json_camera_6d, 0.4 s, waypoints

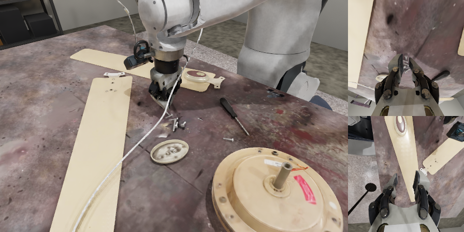R -71 -349 697, 23 92 32, -61 39 -69, 41. L -24 -33 587, -6 72 69, 74 -43 51, 13. Camera 384, 0 -76 -65
{"right": {"position": [-0.071, -0.349, 0.697], "rotation": [0.758, 0.036, -0.651, -0.611, 0.389, -0.690], "gripper": 0.041}, "left": {"position": [-0.024, -0.033, 0.587], "rotation": [-0.669, -0.542, 0.508, 0.740, -0.432, 0.515], "gripper": 0.013}}

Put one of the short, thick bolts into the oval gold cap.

{"right": {"position": [-0.070, -0.349, 0.697], "rotation": [0.758, 0.036, -0.651, -0.611, 0.389, -0.690], "gripper": 0.042}, "left": {"position": [-0.023, -0.018, 0.601], "rotation": [-0.671, -0.540, 0.508, 0.739, -0.433, 0.516], "gripper": 0.015}}
